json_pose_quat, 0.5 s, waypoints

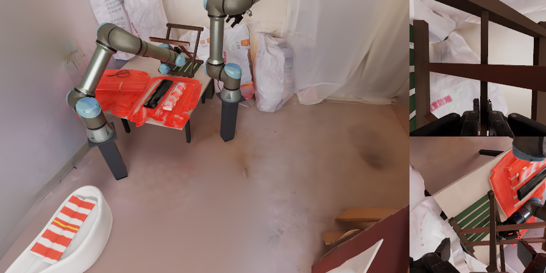R 392 -627 777, 15 66 -74, -36 73 58, 87. L 546 -277 582, 74 -67 0, -1 0 100, 9. Camera -1121 272 1372, 63 -29 -72, -42 -91 -1
{"right": {"position": [0.392, -0.627, 0.777], "rotation": [0.133, -0.147, 0.921, 0.334], "gripper": 0.087}, "left": {"position": [0.546, -0.277, 0.582], "rotation": [0.648, 0.646, 0.283, 0.287], "gripper": 0.009}}

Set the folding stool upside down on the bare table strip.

{"right": {"gripper": 0.088}, "left": {"position": [0.546, -0.277, 0.576], "gripper": 0.000}}
